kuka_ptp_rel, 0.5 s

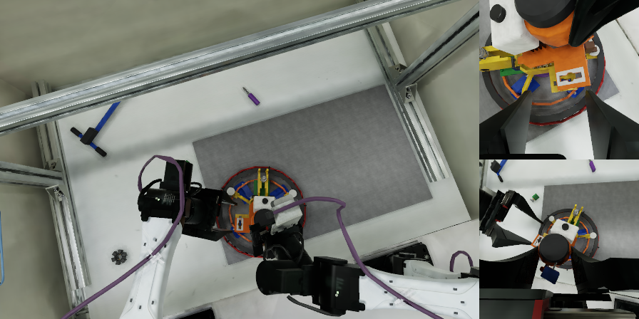R joints 69 87 69 -35 41 55, 215 14 180, 78 18 -60, 10 -98 -17, 63. L joints -22 103 81 -71 26 -84, 253 93 141, -18 -40 -90, -89 45 -2, 63. Camera 233 70 956, 18 -5 -98, -28 -96 0

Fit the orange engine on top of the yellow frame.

R: PTP_REL {A1 -0.82, A2 -0.09, A3 -1.30, A4 1.81, A5 -0.48, A6 -0.87}
R: GRIP(22.1)
L: GRIP(62.9)
